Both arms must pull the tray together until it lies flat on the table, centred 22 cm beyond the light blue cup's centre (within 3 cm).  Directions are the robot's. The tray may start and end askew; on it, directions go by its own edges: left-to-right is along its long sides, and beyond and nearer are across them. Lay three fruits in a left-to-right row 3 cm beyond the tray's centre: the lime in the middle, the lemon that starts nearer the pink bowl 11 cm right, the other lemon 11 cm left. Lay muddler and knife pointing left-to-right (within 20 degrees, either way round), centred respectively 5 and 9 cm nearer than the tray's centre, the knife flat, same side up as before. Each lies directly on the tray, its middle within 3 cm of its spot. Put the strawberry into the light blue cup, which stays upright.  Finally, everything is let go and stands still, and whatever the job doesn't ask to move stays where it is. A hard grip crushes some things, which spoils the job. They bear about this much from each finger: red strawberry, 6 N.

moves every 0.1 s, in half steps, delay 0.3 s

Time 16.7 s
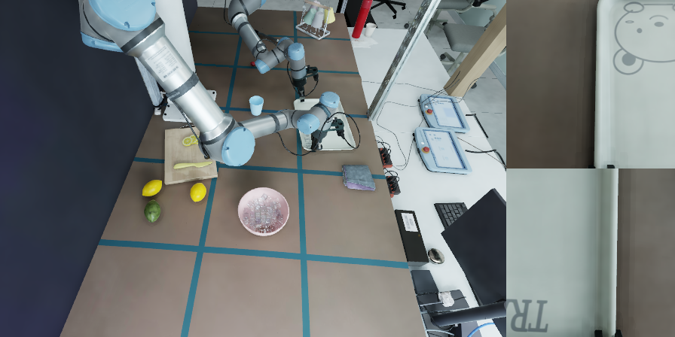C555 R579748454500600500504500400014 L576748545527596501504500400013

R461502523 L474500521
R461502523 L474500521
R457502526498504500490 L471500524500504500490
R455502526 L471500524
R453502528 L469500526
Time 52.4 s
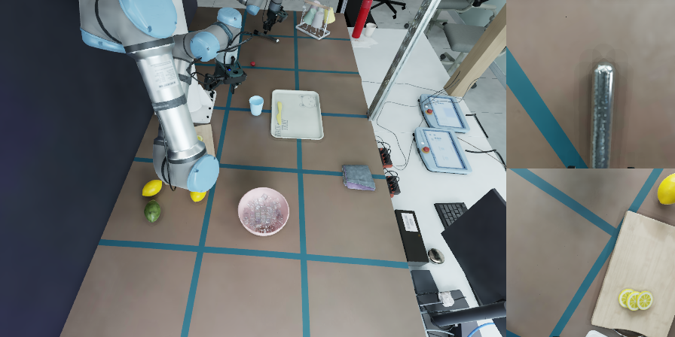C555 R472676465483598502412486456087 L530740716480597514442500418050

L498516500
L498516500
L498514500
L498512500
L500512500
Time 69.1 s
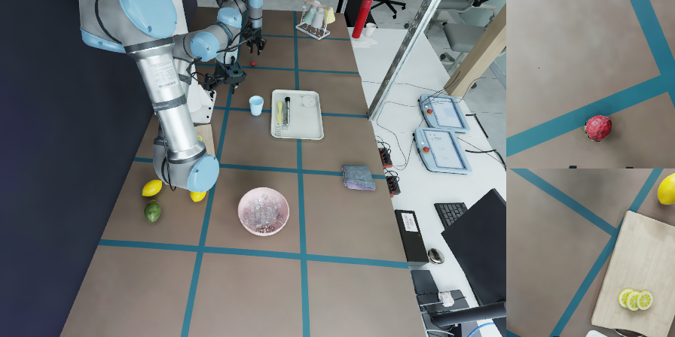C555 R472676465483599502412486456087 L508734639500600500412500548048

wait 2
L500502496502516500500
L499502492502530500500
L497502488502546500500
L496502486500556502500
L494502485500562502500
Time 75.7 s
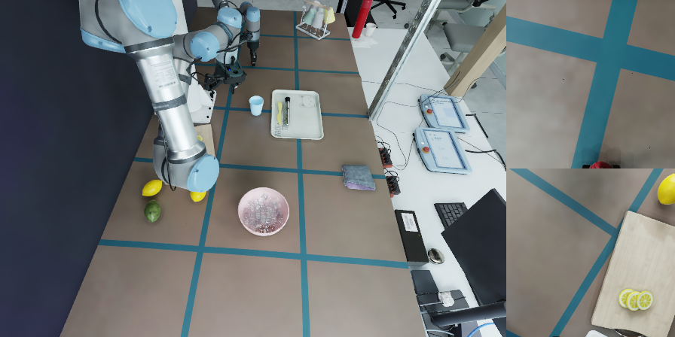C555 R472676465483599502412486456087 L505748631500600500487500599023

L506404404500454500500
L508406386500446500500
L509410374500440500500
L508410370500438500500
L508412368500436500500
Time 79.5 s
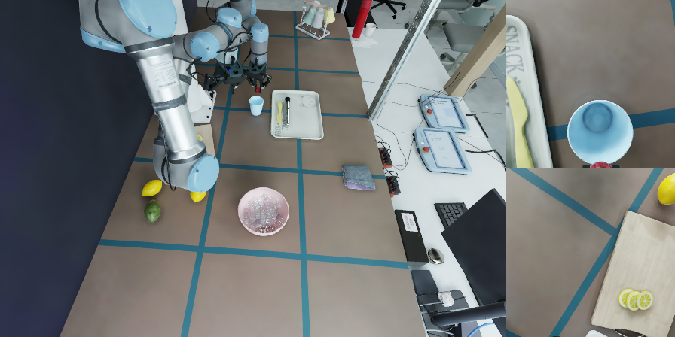C555 R472676465483599502412486456087 L511720529500600500403500526023

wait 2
L499504494
L497510488
L493516479
L493520473
L492524471
L492528469
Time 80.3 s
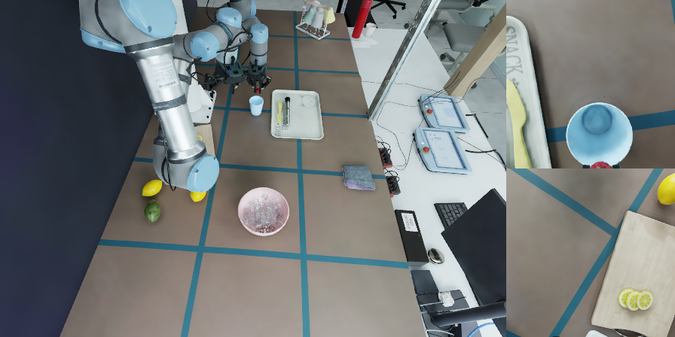C555 R472676465483599502412486456087 L511721528500600500403500526023

L493532473
L493536477
L496538484
L497540488
L499542494
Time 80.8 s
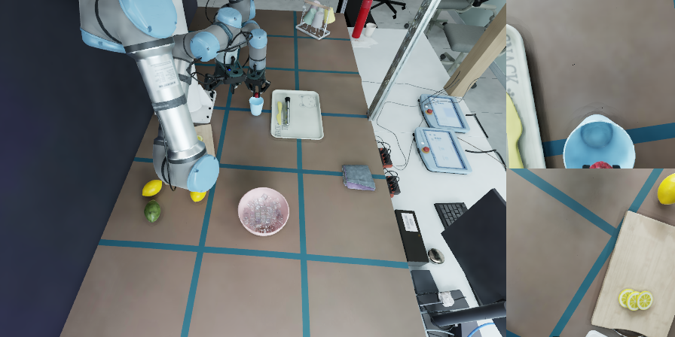C555 R472676465483599502412486456087 L510725524500600500404500526023

L500542496
L500544498
L500544500
L500544502
L500542504
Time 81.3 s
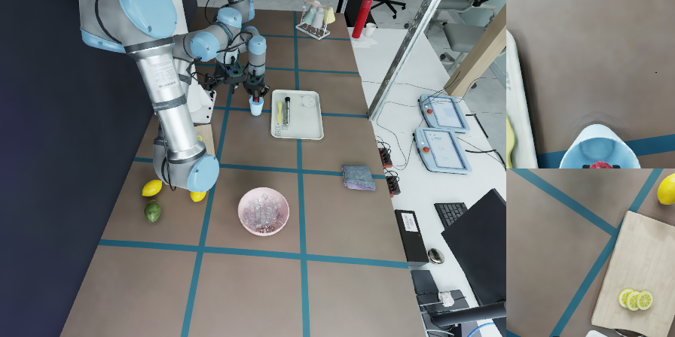C555 R472676465483599502412486456087 L509730522500600500404500526023

L500536504
L500530504
L500520504
L500514502
L500508502500500500509
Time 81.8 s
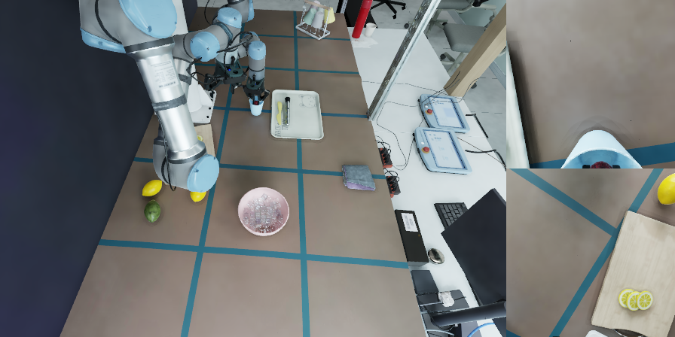C555 R472676465483599502412486456087 L509736522500600500404500526023

L500504502500500500509
L500502502500500500509
L500502504500500500509
hold
hold
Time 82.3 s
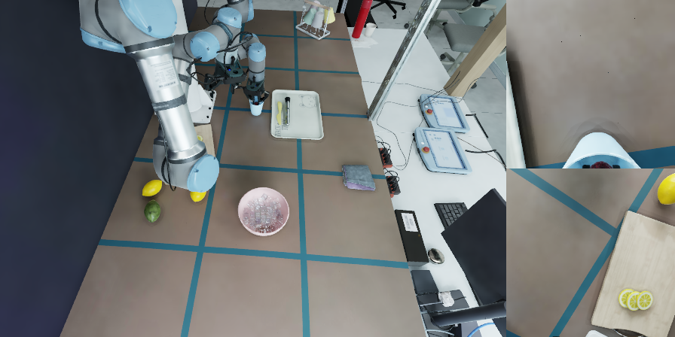C555 R472676465483599502412486456087 L509738522500600500404500526026

L500478502
L500456500
L500412500
L502376500
L502350520
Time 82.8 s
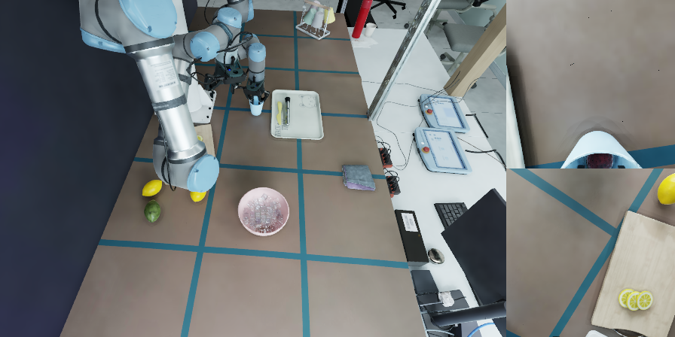C555 R472676465483599502412486456087 L509738523500600500404500526033

L503338542
L504348580
L504362612
L503378641500500500540
L502410615500500500540
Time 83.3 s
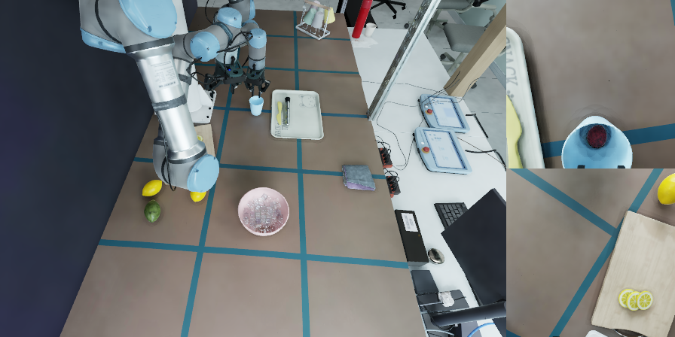C555 R472676465483599502412486456087 L509721525500600500404500526033

L501416621500500500540
L502416627500500500540
L501408641500500500540
L503402653500500500530
L503422621500500500516
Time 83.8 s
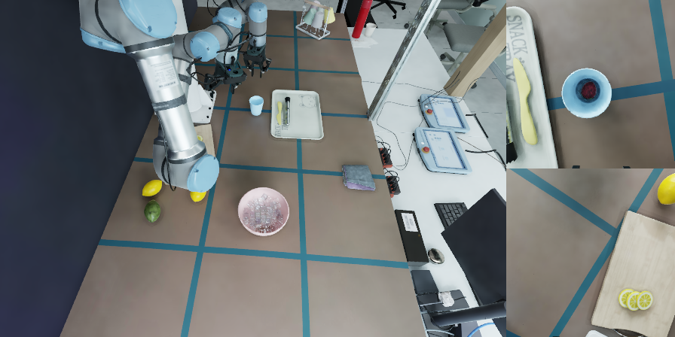C555 R472676465483599502412486456087 L510704542500600500404500527049

L501420623500500500515
L502418627500500500510
L501410641
L503402653
L501422619
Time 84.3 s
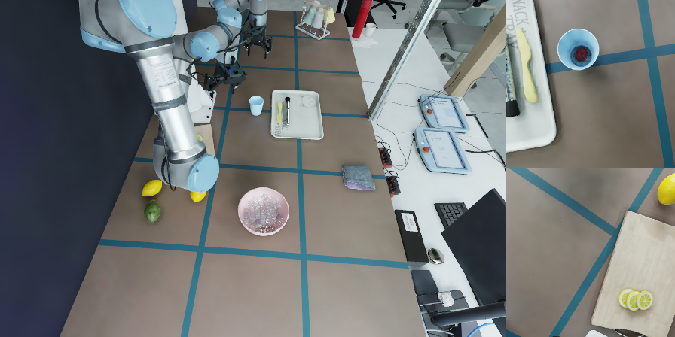C555 R472676465483599502412486456087 L510691562500600500404500527086

L501420623
L501418625
L501412637
L502418629
L500426617
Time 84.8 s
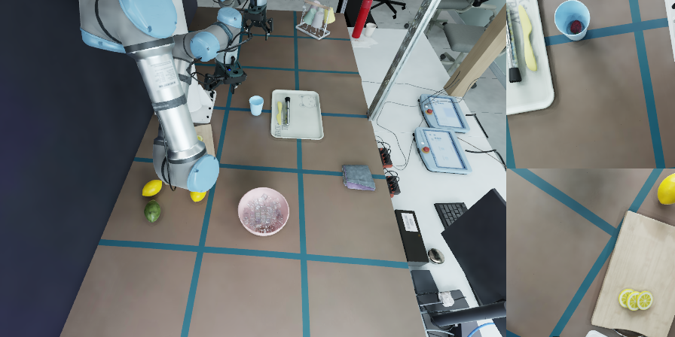C555 R472676465483599502412486456087 L510679582500600500404500527087

L500446583
L498464553
L499480528
L500490514
L499494506
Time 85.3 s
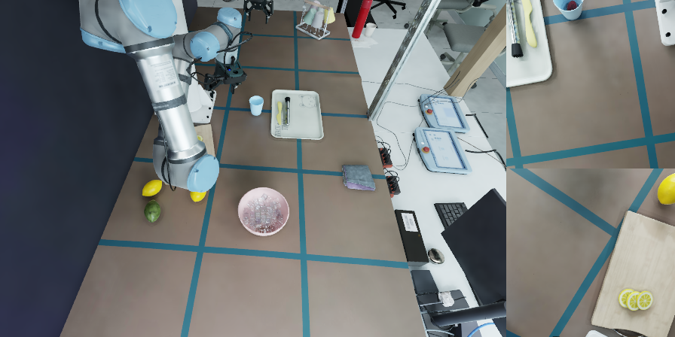C555 R472676465483599502412486456087 L511668600500600500404500527087

L500496502
hold
hold
hold
hold
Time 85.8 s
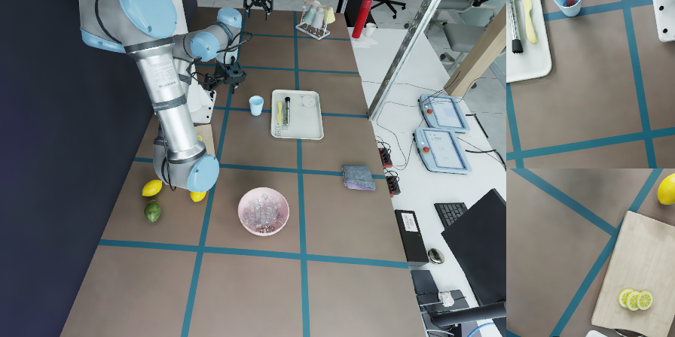C555 R472676465483599502412486456087 L511666603500600500404500527087

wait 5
R496508499498496500500
R479530497498486502500
R454562490497470508500
R419600480498450514500
R383636464498428520500
R346664445499410526500
R311682419502392530500
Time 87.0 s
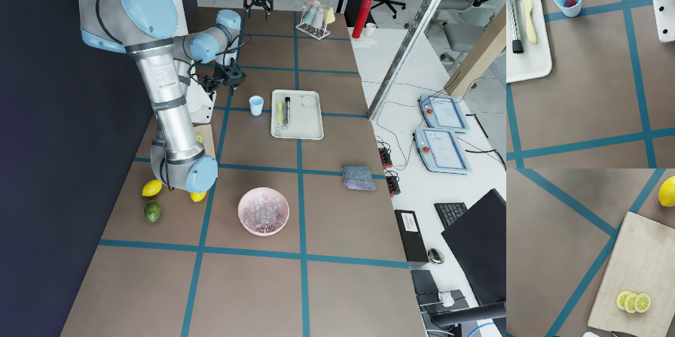C555 R470679464482598501414484451087 L511665602500600500404500527087

R344642429503412526500
R323642405506402530500
R306636379508394533500
R344606396507414527500
R324602367508402533500
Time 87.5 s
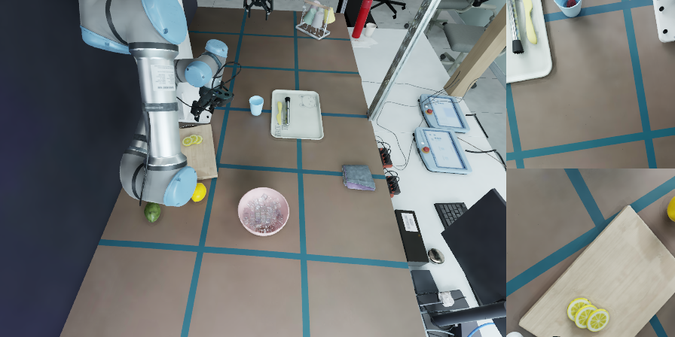C555 R448702456471595490446475419087 L511666602500600500404500527087

R317592339513394537500
R354568367510414531500
R349560339512404535500
R355544325515400536500
R361532306517394540500
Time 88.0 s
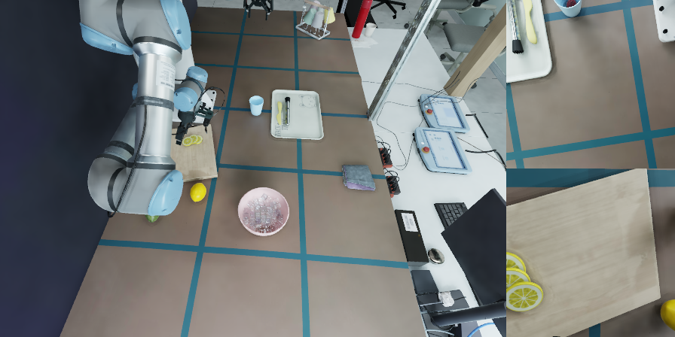C555 R422719439464591478496475403087 L511666602500600500404500527087

R376520300519396542500
R400506313517404540500
R428498340516420534500
R453494381511440527500
R472494423508460517500
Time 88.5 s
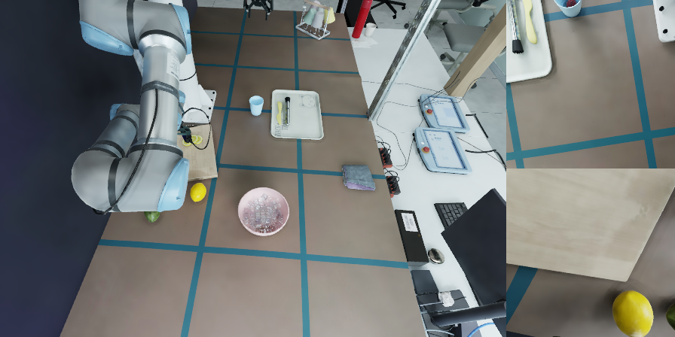C555 R400725413462586465549487414087 L511666602500600500404500527087

R484496456505478509500
R493498475503488506500
R496500486500494502500
R499500492
R500500496
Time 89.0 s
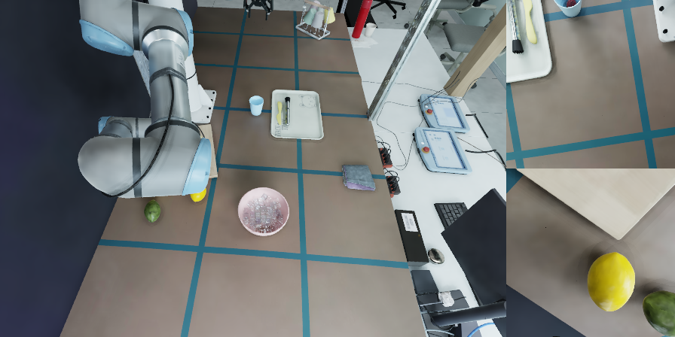C555 R393725396462583459573499432087 L511666602500600500404500527087

hold
hold
hold
hold
hold
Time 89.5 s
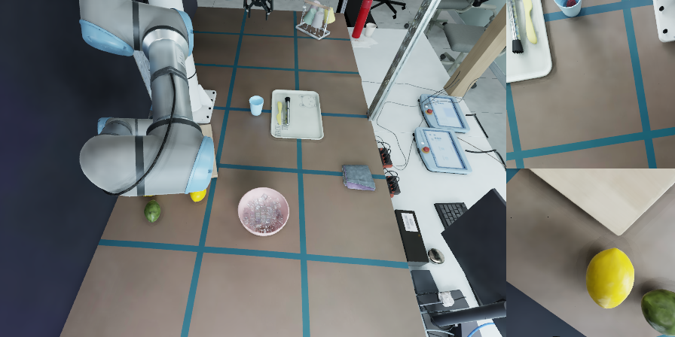C555 R393725395463583458574500433087 L511666602500600500404500527087

hold
R504510503500502500492
R509518507500504500492
R511528509500506500492
R515536508500508500490
R515540508500508500500
R515542508500510500500
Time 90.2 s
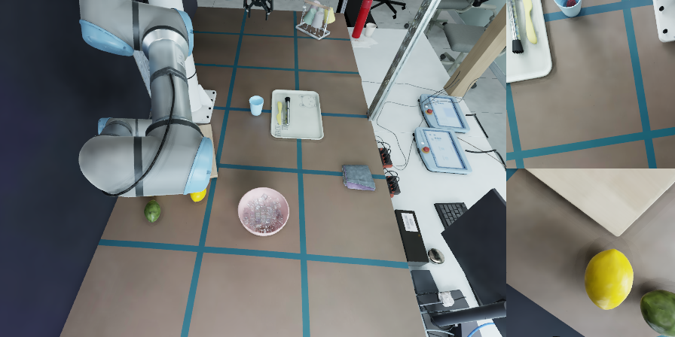C555 R393726395463583458574500433084 L511666602500600500404500527087

R513542506500508500500
R511542507500508500500
R509534505500506500500
R504532503
R502530502
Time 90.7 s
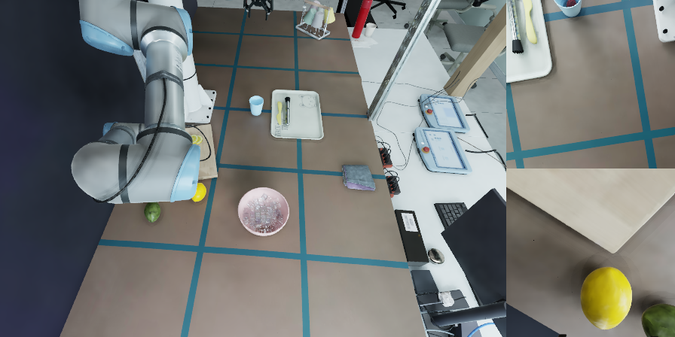C555 R395731396461583460571499430077 L511666602500600500404500527087

R500528500
R498528498
R498528498
R496526497
R496524497
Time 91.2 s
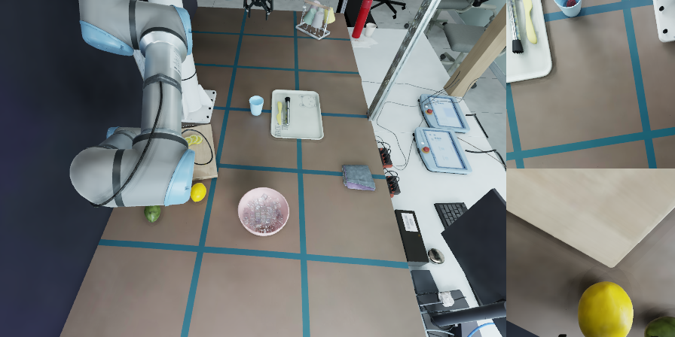C555 R396736396460583460570499428077 L511666602500600500404500527087

R496520497
R496518499
R496518499
R496516499
R496516499
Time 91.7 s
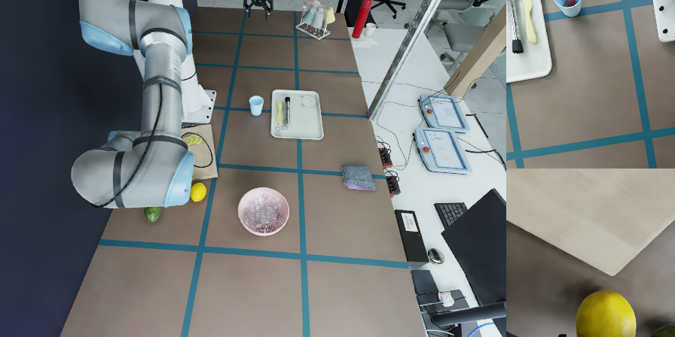C555 R396740395460583460570499428077 L511666602500600500404500527087

R496514499
R496512500
R498510500
R498510500
R498508500
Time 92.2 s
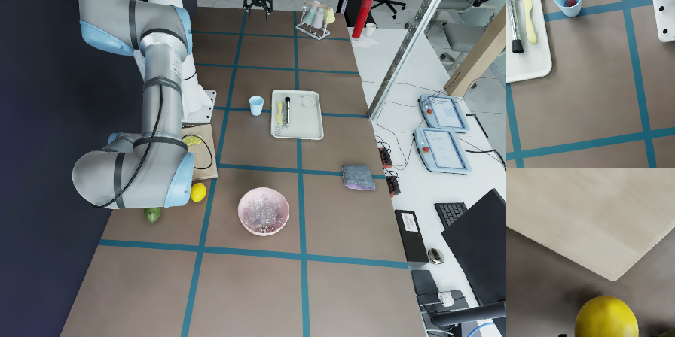C555 R395742395460583460570499428077 L511666602500600500404500527087

R498508500
R498508500
R498510500
R498510500
R496510500
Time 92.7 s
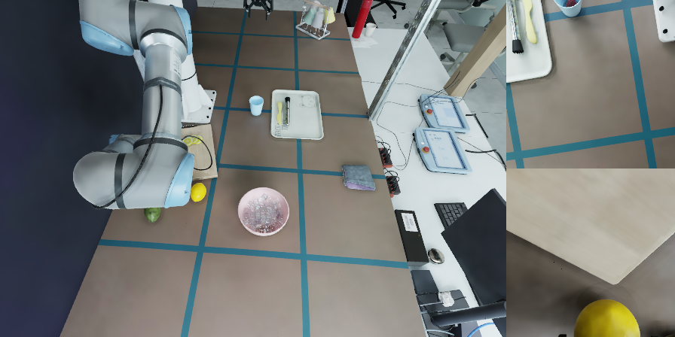C555 R395743394460583460570499428077 L511666602500600500404500527087

R496510500
R496508500
R498508500
R498506500
R498504500
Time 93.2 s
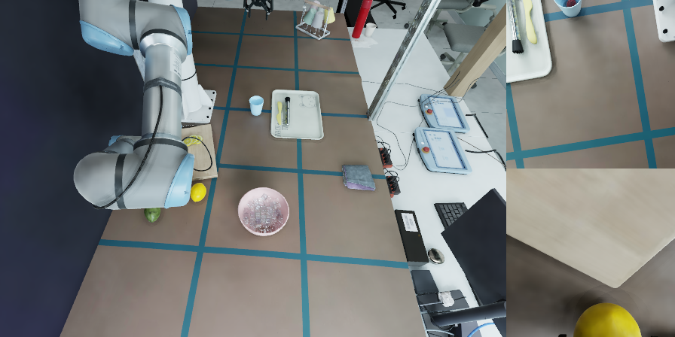C555 R395745394460583460570499428077 L511666602500600500404500527087

hold
hold
hold
R500502502502500500460
R500502502502500500460
R500500500500500500460
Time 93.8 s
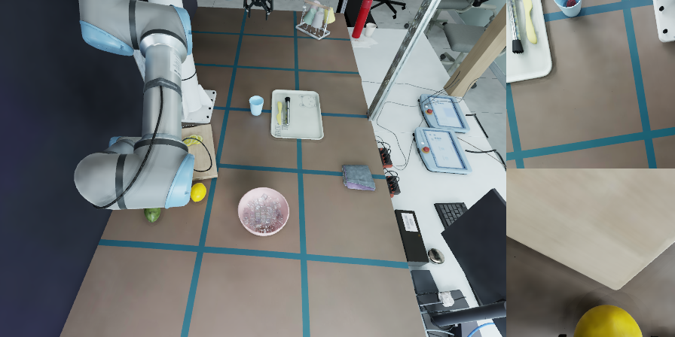C555 R394745394460583460570499428077 L511666602500600500404500527087

hold
R500500498500500500460
R500500498500500500460
R500500498500500500460
R500500498500500500460
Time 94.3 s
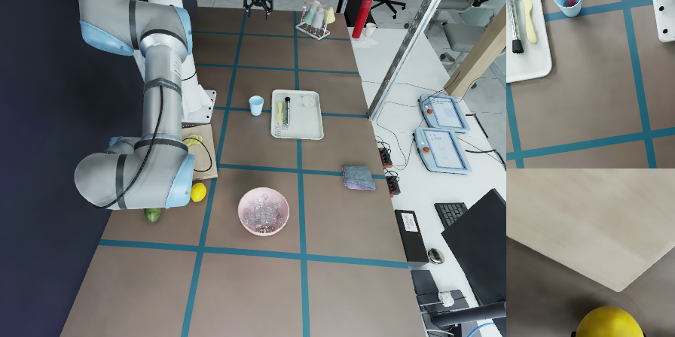C555 R394746394460583461570500428056 L511666602500600500404500527087

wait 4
R502480500
R502460500
R522430511500496502490
R543406523500492504490
R575396539503486508490
